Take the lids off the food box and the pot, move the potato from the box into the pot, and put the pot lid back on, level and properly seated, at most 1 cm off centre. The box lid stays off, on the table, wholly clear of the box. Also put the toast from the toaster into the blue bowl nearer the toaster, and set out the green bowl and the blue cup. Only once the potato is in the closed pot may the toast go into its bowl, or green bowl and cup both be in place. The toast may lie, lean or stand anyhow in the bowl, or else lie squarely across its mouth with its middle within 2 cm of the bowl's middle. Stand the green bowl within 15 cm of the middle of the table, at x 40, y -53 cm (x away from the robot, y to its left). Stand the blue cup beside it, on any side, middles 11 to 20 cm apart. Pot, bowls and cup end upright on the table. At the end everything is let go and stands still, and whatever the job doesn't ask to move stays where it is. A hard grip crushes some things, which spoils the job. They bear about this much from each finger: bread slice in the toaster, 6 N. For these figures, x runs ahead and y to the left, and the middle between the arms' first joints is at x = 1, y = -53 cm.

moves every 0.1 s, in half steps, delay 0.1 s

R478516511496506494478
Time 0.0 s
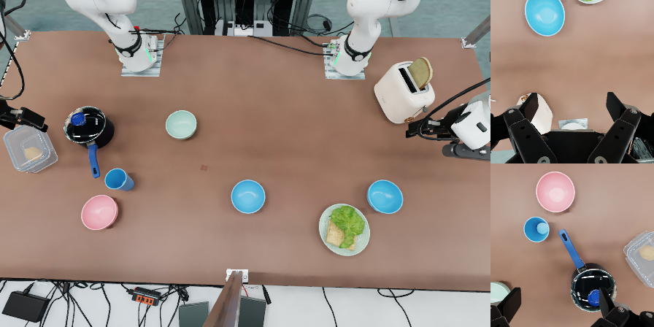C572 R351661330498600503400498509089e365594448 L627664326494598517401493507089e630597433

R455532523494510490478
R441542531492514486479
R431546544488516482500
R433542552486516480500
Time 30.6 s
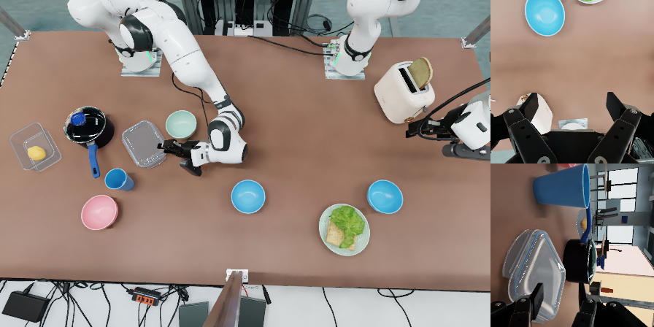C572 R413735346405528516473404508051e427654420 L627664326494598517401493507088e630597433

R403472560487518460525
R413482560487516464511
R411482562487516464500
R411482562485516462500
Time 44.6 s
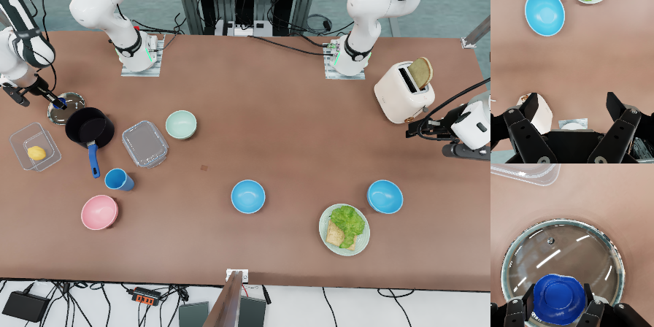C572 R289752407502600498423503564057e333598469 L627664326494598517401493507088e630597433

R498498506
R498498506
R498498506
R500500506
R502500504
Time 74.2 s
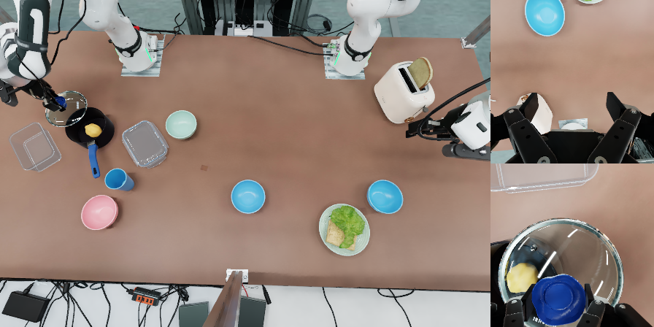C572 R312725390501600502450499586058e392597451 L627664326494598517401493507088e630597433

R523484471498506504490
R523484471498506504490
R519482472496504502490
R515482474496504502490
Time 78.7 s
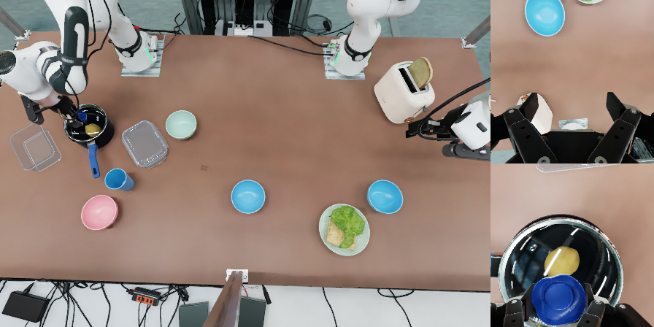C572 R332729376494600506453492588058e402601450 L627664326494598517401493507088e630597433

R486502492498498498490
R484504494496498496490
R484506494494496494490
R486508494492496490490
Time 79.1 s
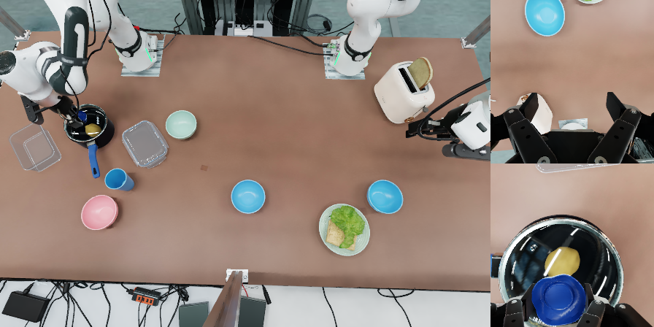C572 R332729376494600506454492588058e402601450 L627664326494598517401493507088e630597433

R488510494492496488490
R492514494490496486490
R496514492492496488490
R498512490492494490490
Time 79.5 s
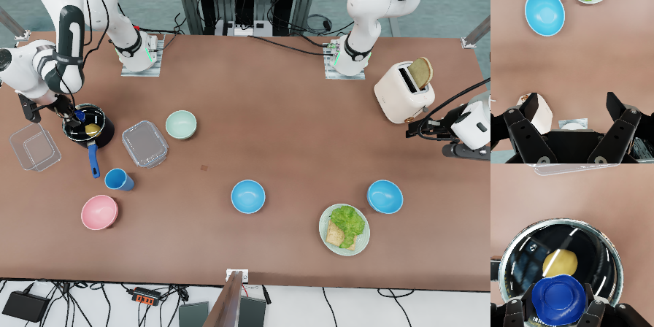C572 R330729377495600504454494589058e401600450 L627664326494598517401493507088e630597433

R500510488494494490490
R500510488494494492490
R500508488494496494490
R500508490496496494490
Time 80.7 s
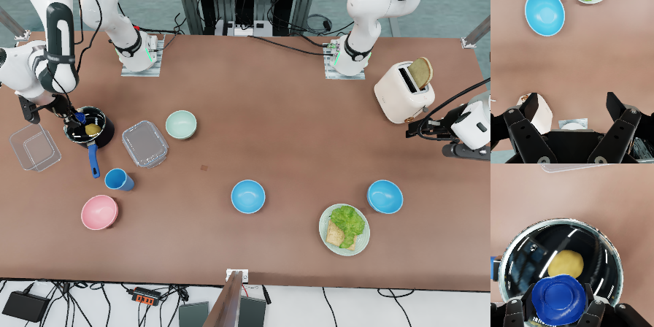C572 R330731375501600500452500588058e394598450 L627664326494598517401493507088e630597433

hold
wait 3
R498498504502500502523
R498498504502500502523
R498498504502502502523
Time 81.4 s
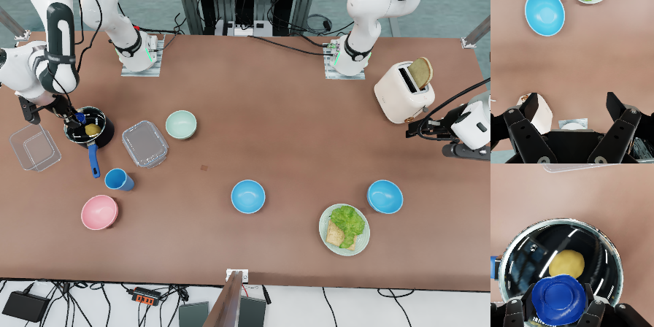C572 R330731375501600501451500587062e394598450 L627664326494598517401493507088e630597433

R496498506502502502514
R496502508
R496502510
R498504508
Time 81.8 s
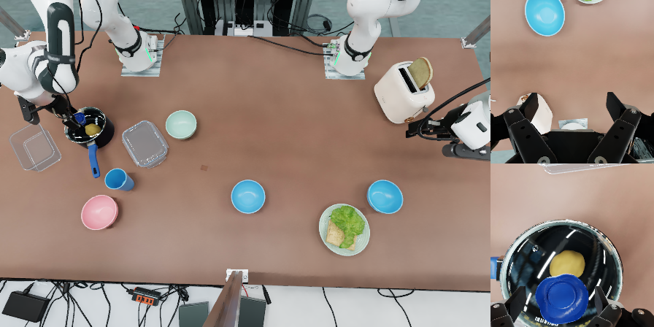C572 R330730374500600501452499588081e394598450 L627664326494598517401493507088e630597433

R500504506
R500504506
R500504504
R500504504
R500504504
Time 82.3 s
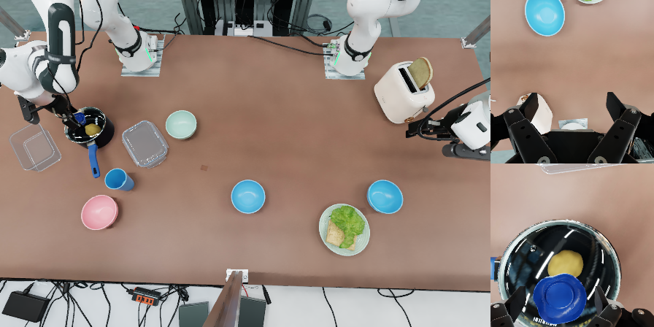C572 R330731375500600501452499588081e395598450 L627664326494598517401493507088e630597433

R500472502
R500440500
R500412498
R502392492
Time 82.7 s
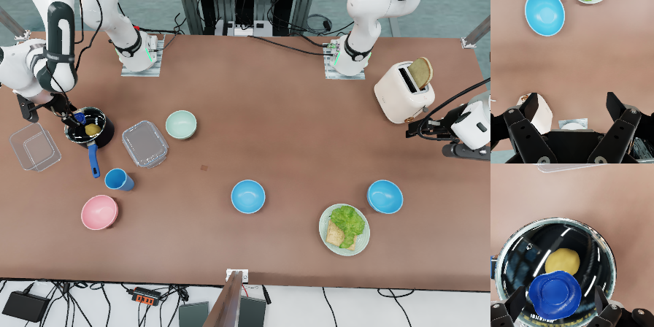C572 R330728377501600503453498588081e397599451 L627664326494598517401493507088e630597433

R504414488496496502500
R506444490496494502500
R508472494498494500500
R508488496
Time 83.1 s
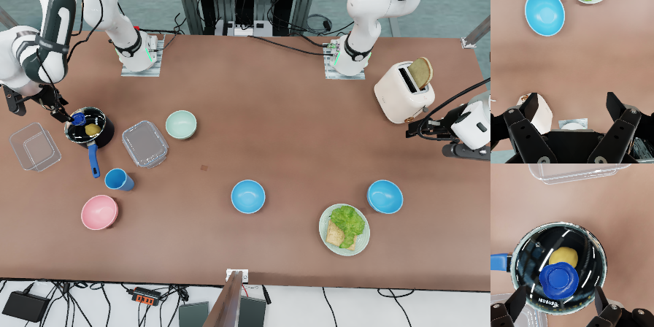C572 R329717376499600502454497589081e404601455 L627664326494598517401493507088e630597433

R508492494498496496500
R508494494498496496500
R508494494498496496500
R508494494
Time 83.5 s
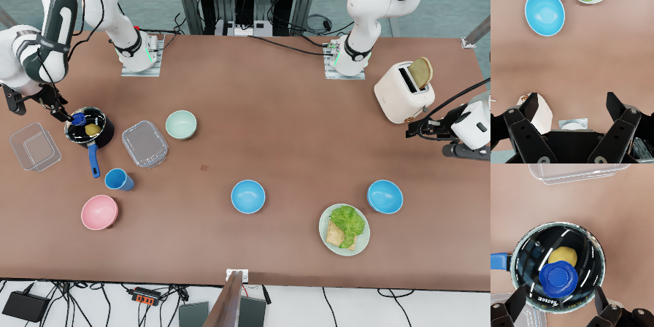C572 R329716376498600502453497588081e405601455 L627664326494598517401493507088e630597433

R506496494
R504498494
R502500494
R502502496
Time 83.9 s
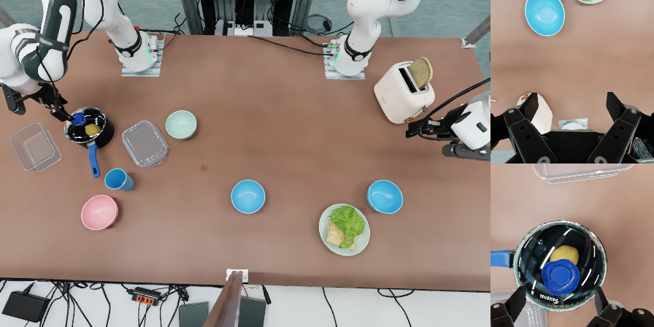C572 R330716376499600502452498588081e405601456 L627664326494598517401493507088e630597433

R502504496
R502504498
R502504498
R502504498
R502504498
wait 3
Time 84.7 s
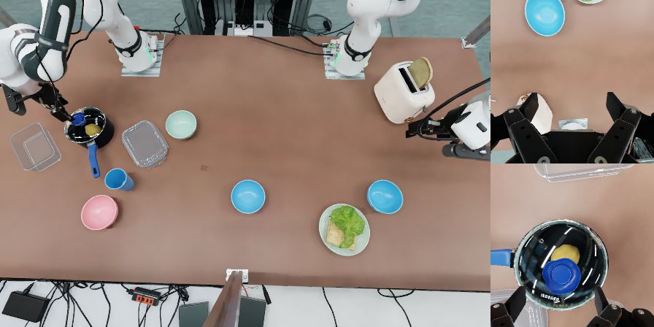C572 R330716376500600502452498588081e404601456 L627664326494598517401493507088e630597433

hold
R496498498
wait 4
R496524500
R498542498
R500556500
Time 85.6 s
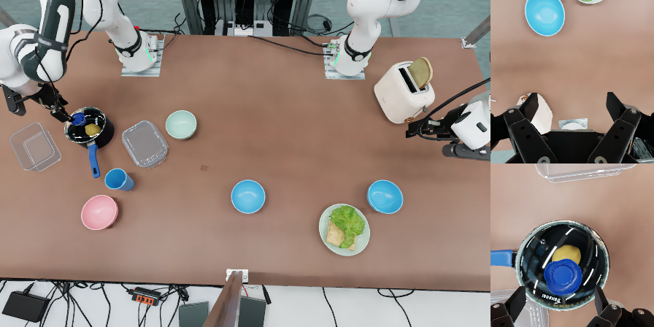C572 R330716375500600501452499588081e403600456 L627664326494598517401493507088e630597433

R502550504
R504546506
R502540504
R502538504
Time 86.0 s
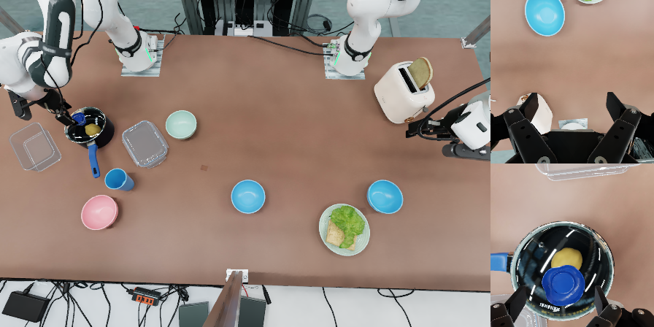C572 R330722374500600502451498587081e400599453 L627664326494598517401493507088e630597433

R502536506
R502534508
R502534508
R502534508
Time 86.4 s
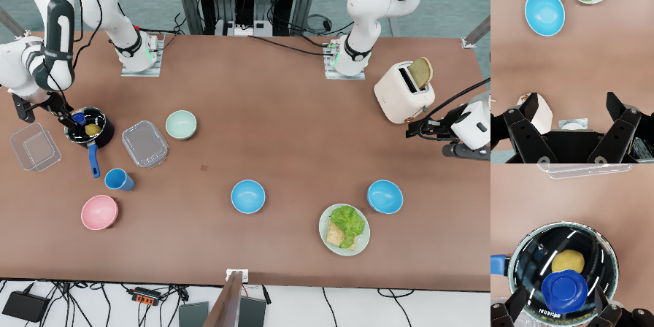C572 R330726374500600501450499587081e397599451 L627664326494598517401493507088e630597433

R502532508
R502526510
R502520510
R502516512
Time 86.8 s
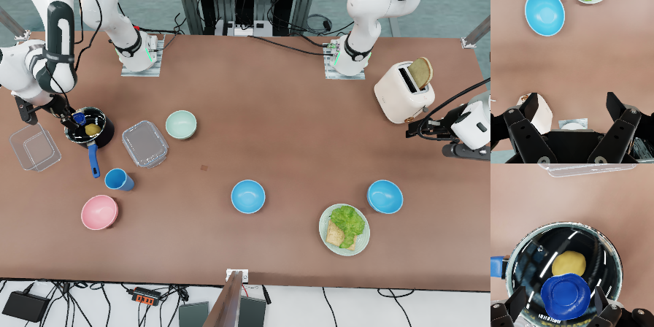C572 R330728373500600501450499587081e395598450 L627664326494598517401493507088e630597433

R500514512
R500514512
R500514512
R500512512
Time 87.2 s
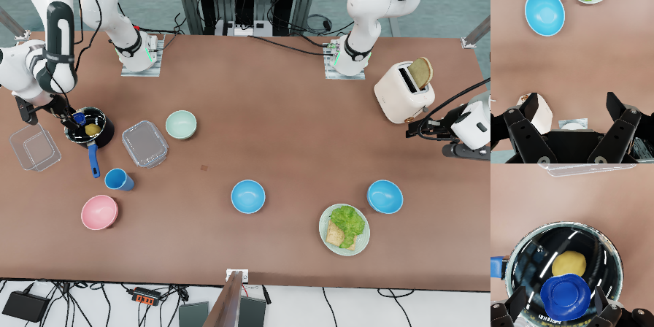C572 R330729373500600501451499587081e395598450 L627664326494598517401493507088e630597433

R500508508
R500504504
hold
hold
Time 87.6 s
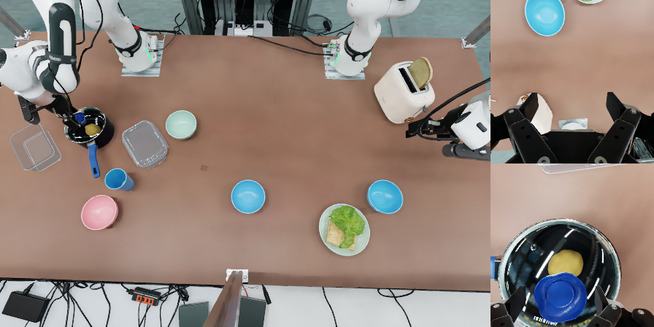C572 R330730375500600502452498588081e395598450 L627664326494598517401493507088e630597433

hold
R500498498498500500460
R500498498498500500460
R502500500498500500460
R502500500500500500460
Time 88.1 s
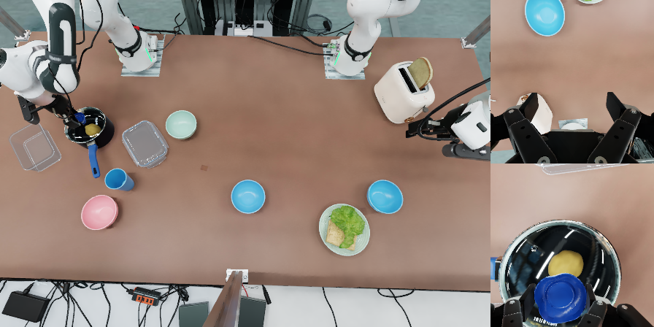C572 R330730375499600502452498588059e395598450 L627664326494598517401493507088e630597433

R502500500500500500460
R502500500500500500460
R502500500500500500460
hold
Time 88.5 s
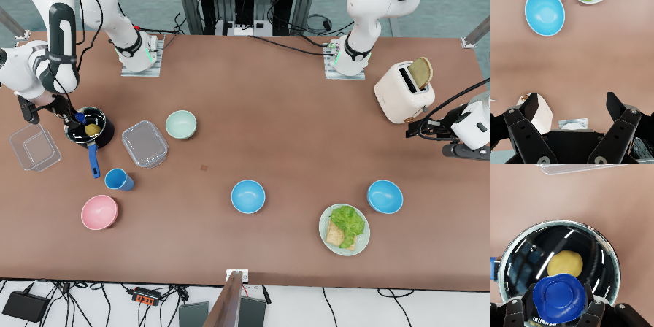C572 R330730375499600502452498588058e395598450 L627664326494598517401493507088e630597433

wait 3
R506496498496500496490
R508492498494500492490
R510490496492500490490
R510486494490498488490
R508486496492496488490
R502486498492496488490
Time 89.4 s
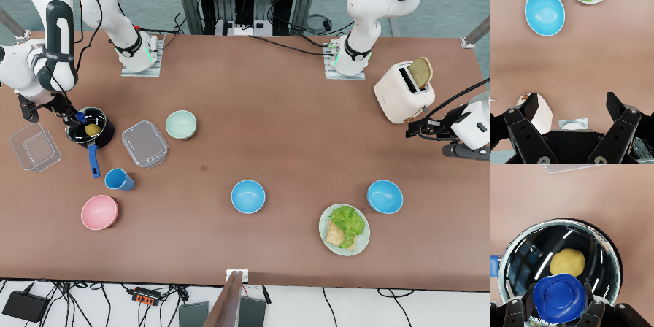C572 R331730375502600499453502588058e394597451 L627664326494598517401493507088e630597433

R498488500494496492490
R494490502496496494490
R494490502498496496490
R492490502
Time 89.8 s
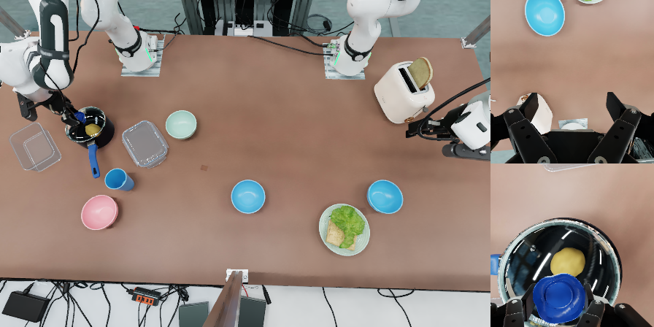C572 R330729375505600497453505588058e393597452 L627664326494598517401493507088e630597433

R490490504
R488490506
R488492506500496500490
R492496504502496502490
R494498504504496504490
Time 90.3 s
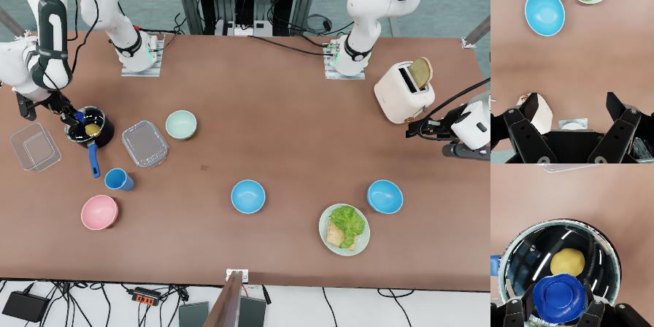C572 R330729376505600497453505588058e392597452 L627664326494598517401493507088e630597433

R494498502506496506490
R496500502508496510490
R492500502508498512490
R490500502510500514490
R490500502510500514490
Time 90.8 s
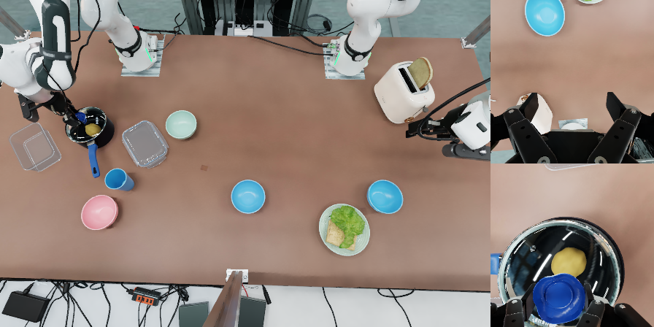C572 R331730375504600498452503588058e393597451 L627664326494598517401493507088e630597433

R490498502508500512490
R492498504508500510490
R490498506506500508490
R490498506506500508490
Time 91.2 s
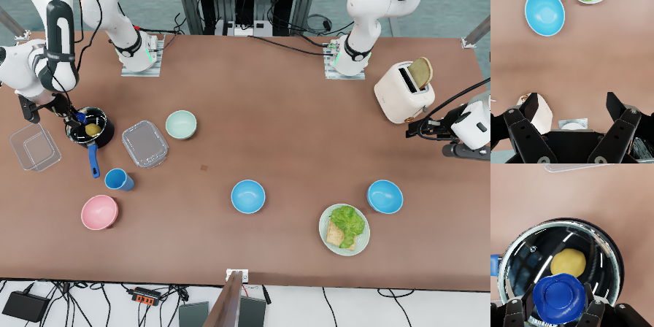C572 R331730375501600500452501588058e394597451 L627664326494598517401493507088e630597433

R490498506506500508490
R490498506506500508490
R490498506506500508490
R490498506506500508490
R490498506506500506490
R490498506506500506490
R490498506506500506490
R490498506506500506490
R490498506506500506490
R490498506506500506523
R490498506506500506523
R490498506506500506523
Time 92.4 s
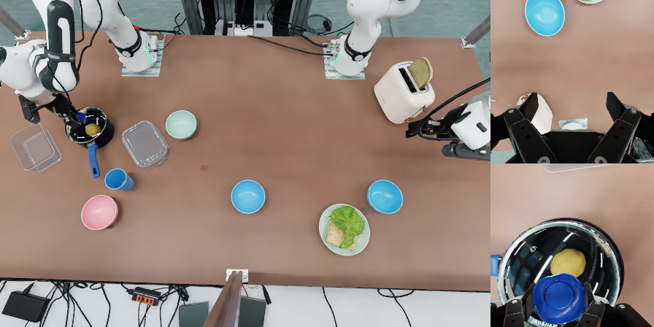C572 R331730375501600500452501588062e394597451 L627664326494598517401493507088e630597433

R490496506506500506515
R486494504504500506500
R486490502504500506500
R488490502
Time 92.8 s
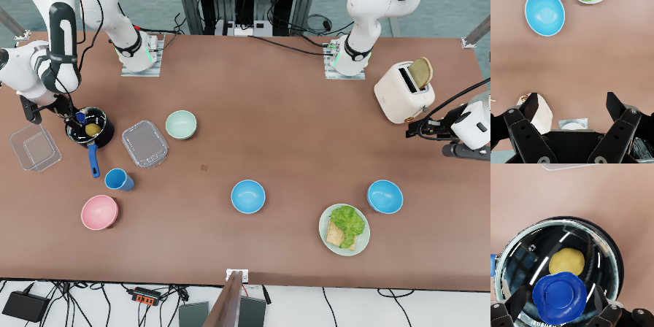C572 R331731375500600501452499588080e394598450 L627664326494598517401493507088e630597433

R494492502
R498496502
hold
hold
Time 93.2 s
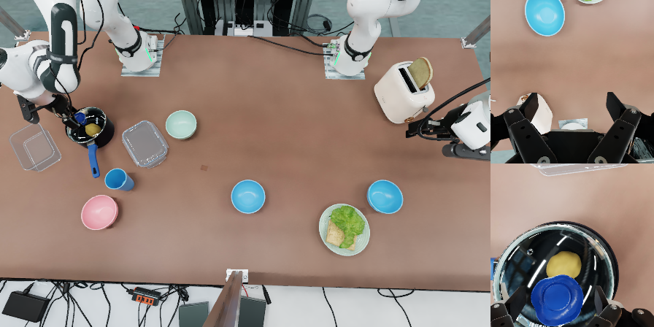C572 R329730375498600503452497588080e396599450 L627664326494598517401493507088e630597433

hold
R502472500
R502442500
R500412498
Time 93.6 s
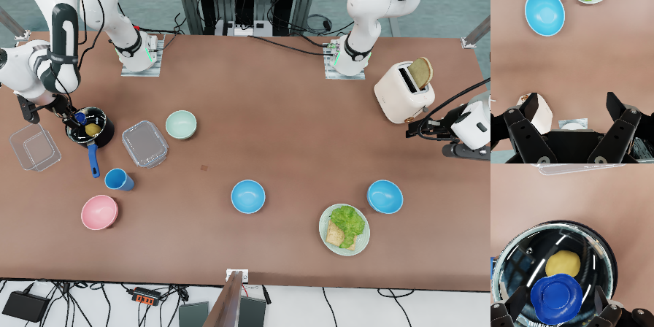C572 R330729376498600503453496588080e398599450 L627664326494598517401493507088e630597433

R502394496
R504420496496496502500
R506452500496496504500
R506482502498494502500
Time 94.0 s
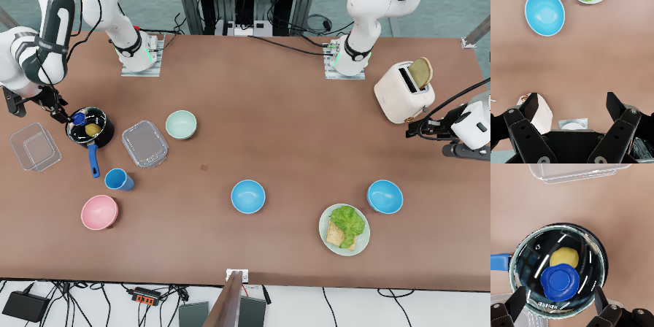C572 R329716375499600503454496589080e403600454 L627664326494598517401493507088e630597433

R506498504
R506502504
R506504504
R506504504
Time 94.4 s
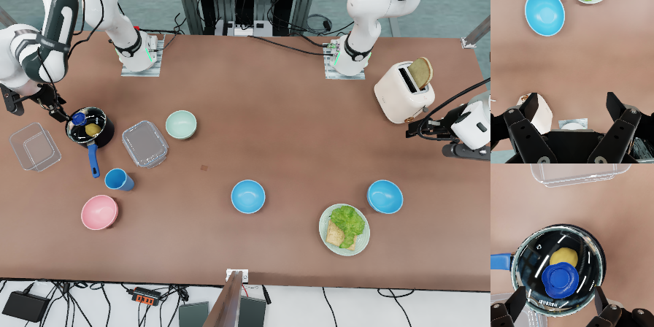C572 R329715375497600503453496588080e406602455 L627664326494598517401493507088e630597433

R506504502
R504502502
R502502498
R502502496
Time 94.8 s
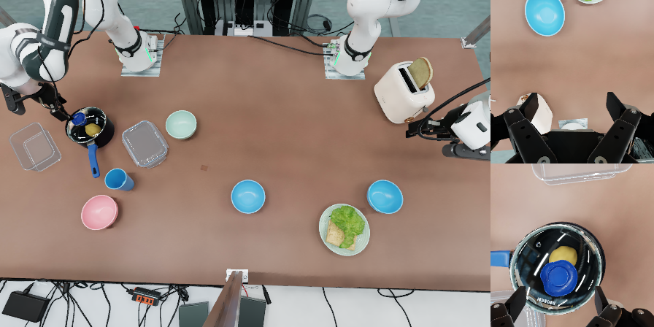C572 R330715376497600503452496587080e406601456 L627664326494598517401493507088e630597433

R502502496
R502502496
R502502496
R502528494
R504546494
R506562494
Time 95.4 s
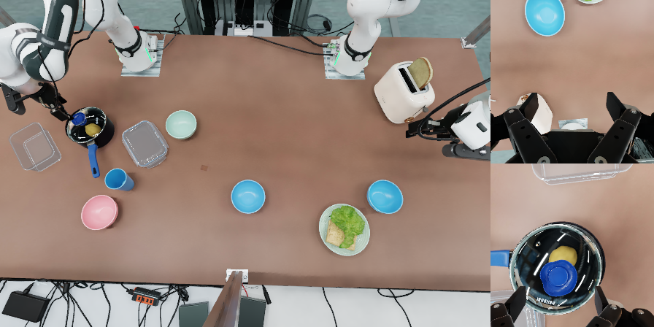C572 R330715376497600503451496587080e405601456 L627664326494598517401493507088e630597433

R504552494
R502546492
R500538490498506498500
R498534488498506498500
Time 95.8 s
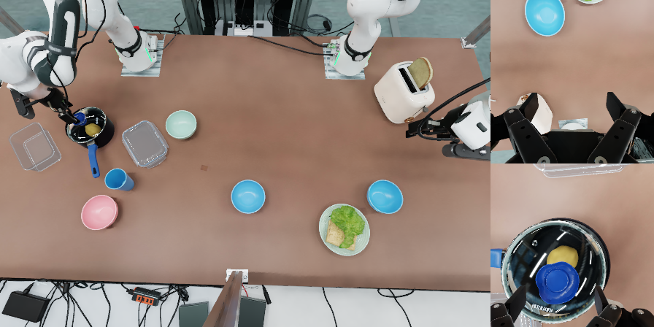C572 R331723376497600503449496586080e402600455 L627664326494598517401493507088e630597433

R500532490498506498500
R500530490498508498500
R500528490498508498500
R500528492498508498500
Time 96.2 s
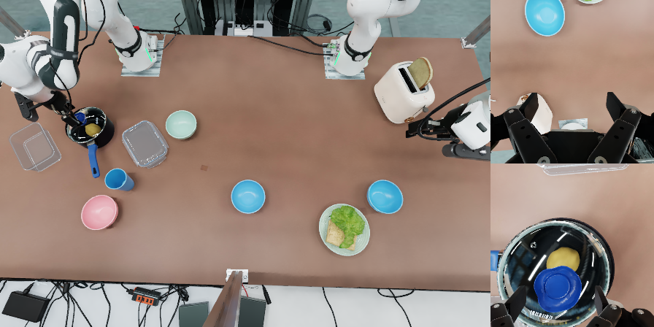C572 R331726376497600503449496586080e399599453 L627664326494598517401493507088e630597433

R500528492498506498500
R500522492498506498500
R500516492498508498500e494502484
R500510492498508500500
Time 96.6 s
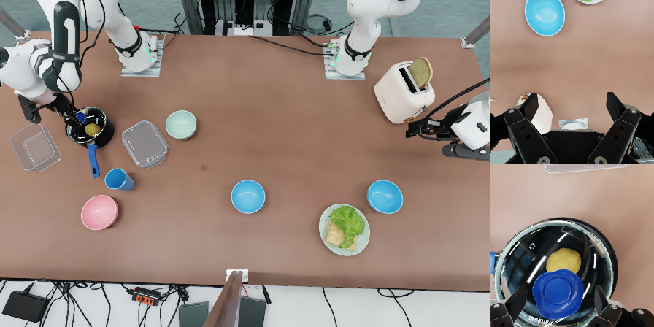C572 R331729376498600503449496586080e397599451 L627664326494598517401493507088e630597433

R498508492498508500500
R498506492498506500500
R498506494498506500500
R496504494
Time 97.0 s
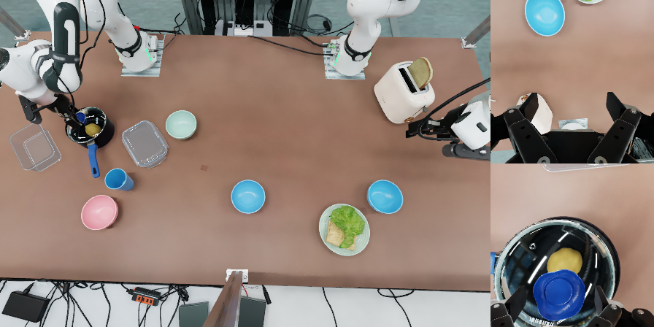C572 R331730376498600503450497587080e397599451 L627664326494598517401493507088e630597433

R498502496
R498500496
R500498496
R500496496
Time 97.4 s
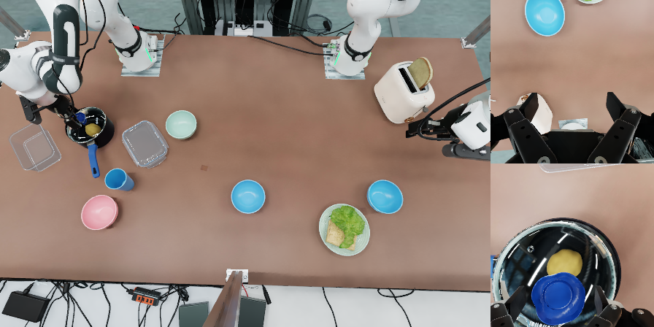C572 R331731375498600502452497588080e397599450 L627664326494598517401493507088e630597433

R500496498
hold
hold
hold
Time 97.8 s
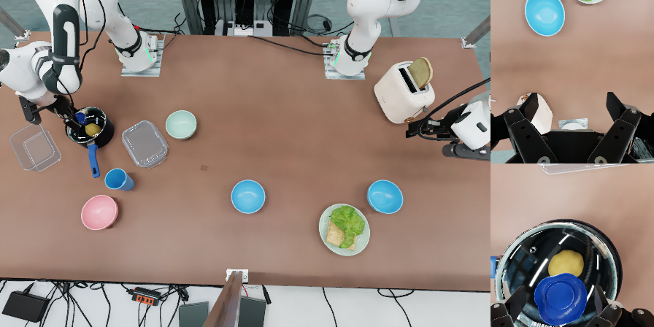C572 R331730375498600502452497588080e397599450 L627664326494598517401493507088e630597433

hold
R500498502500500500460
R500498502500500500460
R500498502500500500460
R500498502500500500460
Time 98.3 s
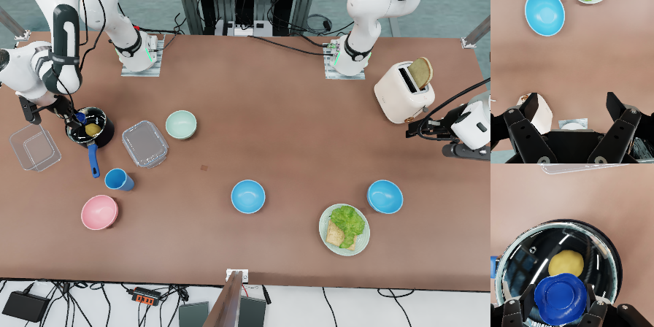C572 R331730375498600502452497588059e397599450 L627664326494598517401493507088e630597433

R502500502502500500460
R502500502502500500460
R502500502502500500460
hold
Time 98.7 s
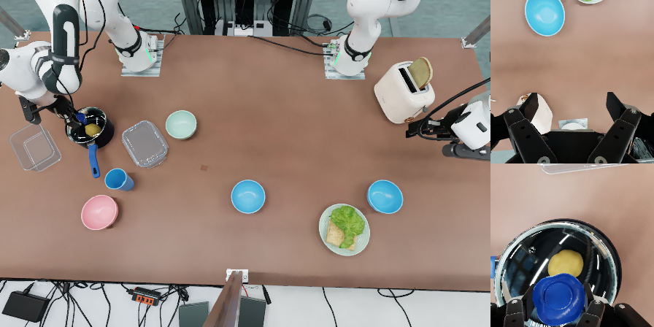C572 R331730375498600502452497588057e397599450 L627664326494598517401493507088e630597433

hold
hold
hold
R498494500500500498490
R498492500498500496490
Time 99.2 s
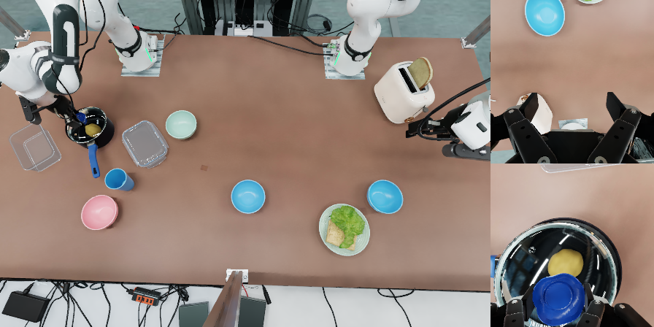C572 R331730375499600502452497588057e397599450 L627664326494598517401493507088e630597433

R496488500
R496484498496500494490
R492486498496498494490
R492488496496498494490
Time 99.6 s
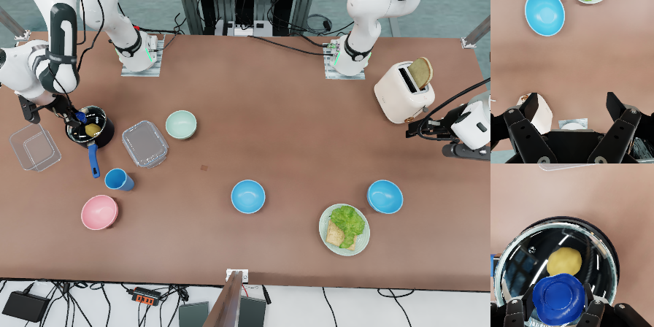C572 R331730376501600503453498588057e396599450 L627664326494598517401493507088e630597433

R490490496496496496490
R488494496496496498490
R486494496496494498490
R484496496496494498490
